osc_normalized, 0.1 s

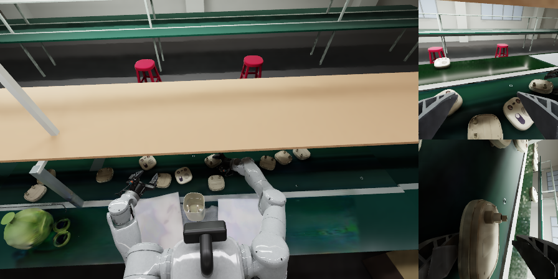R 650 -79 46, 51 70 -50, 45 27 85, 66. L 458 301 240, 92 -28 -29, -29 -96 2, 79. Camera -105 -14 1142, 66 -2 -75, -5 -100 -2

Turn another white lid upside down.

[-0.043, -0.049, 0.053, -0.003, 0.005, 0.005, -1.00, 0.000, 0.000, 0.000, 0.000, 0.000, 0.000, -1.00]
